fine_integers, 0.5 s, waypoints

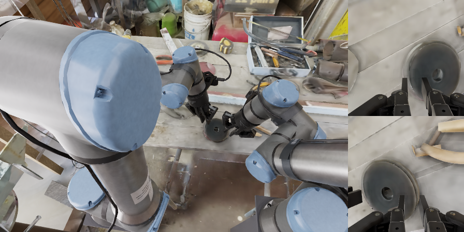R 300 -111 44, 14 28 -95, -40 -86 -31, 21. L 343 -17 42, -13 -28 -95, -41 -86 31, 20. Camera -114 9 764, 54 12 -83, 13 -99 -6
30049,-11052,4366,-27638,6077,-1055,2125,34327,-1671,4229,27630,-6189,-949,2050

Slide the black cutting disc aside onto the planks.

30168,-10804,3818,-27655,6082,-1042,2140,34201,-1968,3680,27628,-6207,-974,2101
